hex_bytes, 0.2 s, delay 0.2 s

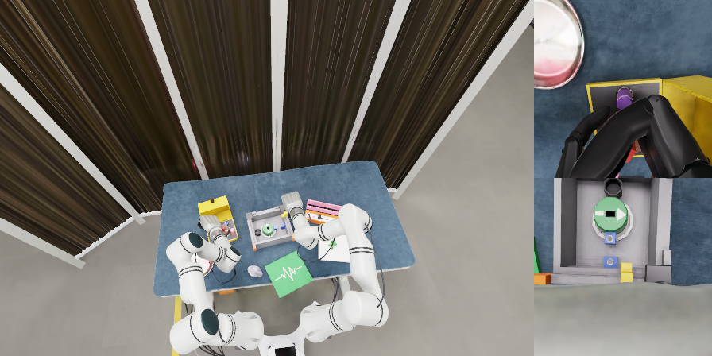R 67 1173 588, -28 96 -8, -28 0 96, 36, tips -19 94 113, -35 123 135, -30 86 77, -42 85 60, -61 80 54. L -302 1232 515, -12 99 -3, -24 0 97, 29, tips 10 93 112, 33 118 141, 31 83 84, 45 84 68, 61 80 58. Camera 1296, -2 83 55, 100 3 0

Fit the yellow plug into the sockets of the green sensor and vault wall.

7FC801800800800800AF2800800800800800800800800800800800800800800800800800800800800800AA2800800800800800800800800800800800800800800800
